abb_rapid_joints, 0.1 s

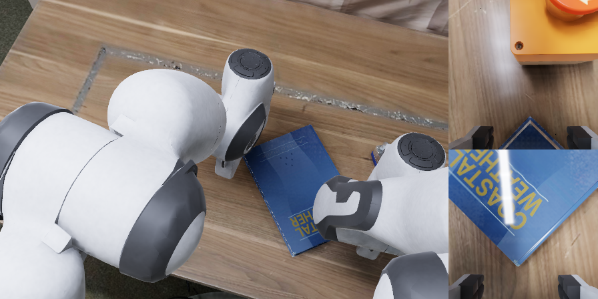R joints 20 22 -10 -141 12 162 -38, 470 -190 58, 0 0 -100, 99 -14 0, 61. L joints -21 33 5 -119 -3 150 -51, 560 92 56, -1 2 -100, 99 -15 -1, 61. Camera 71 8 1038, 43 11 -90, 24 -97 0
T_ROB_R: MoveAbsJ [19.8,21.6,-10.3,-140.9,11.7,161.7,-37.8], vmax, fine, tool0;
T_ROB_R: g_MoveTo 61.5;
T_ROB_L: MoveAbsJ [-20.9,32.9,4.8,-118.5,-2.9,150.5,-50.7], vmax, fine, tool0;
T_ROB_L: g_MoveTo 61.0;

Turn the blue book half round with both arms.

T_ROB_R: MoveAbsJ [20.0,21.4,-10.5,-141.2,11.6,161.8,-37.6], vmax, fine, tool0;
T_ROB_R: g_MoveTo 62.6;
T_ROB_L: MoveAbsJ [-20.0,32.8,3.8,-118.5,-4.5,151.1,-50.1], vmax, fine, tool0;
T_ROB_L: g_MoveTo 62.6;
